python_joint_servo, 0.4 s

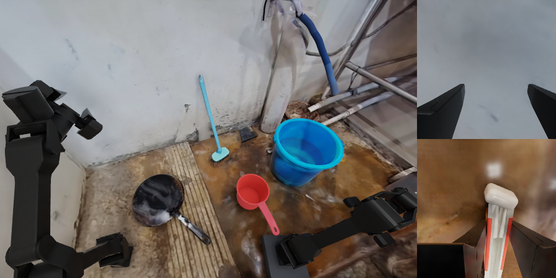R joints -72 121 83 -64 3 7, 100 -634 -5, -11 17 -98, -97 -21 7, 19. L joints 15 70 93 -36 0 -119, 351 403 455, 94 25 -23, 6 52 85, 63. Camera -95 -11 796, 65 -1 -76, -1 -100 0
right.servo_j([-1.249, 2.117, 1.457, -1.110, 0.054, 0.122])
right.gripper.move(0.019)
left.servo_j([0.258, 1.217, 1.619, -0.633, -0.001, -2.081])
left.gripper.move(0.063)

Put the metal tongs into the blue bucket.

right.servo_j([-1.230, 2.044, 1.581, -1.278, 0.054, 0.124])
right.gripper.move(0.000)
left.gripper.move(0.065)
